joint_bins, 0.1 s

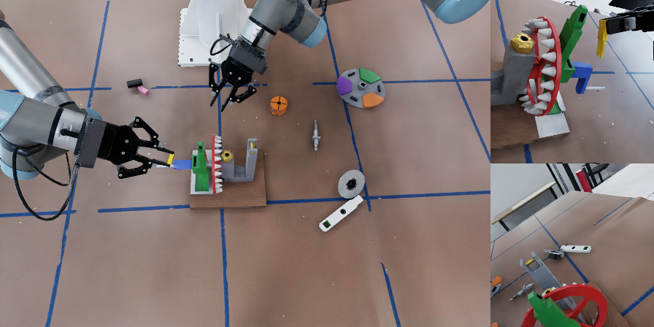R joints 46 -56 65 11 127 50, 544 -129 181, 11 87 -47, 80 -36 -48, 26. L joints -13 -119 -100 -134 -73 -65, 367 -10 127, 48 -52 -71, -35 -85 39, 27. Camera 863 -5 804, -43 7 -90, 7 100 4

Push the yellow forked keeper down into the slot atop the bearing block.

126 134 117 144 126 110 0 128 128 128 128 128 128 79
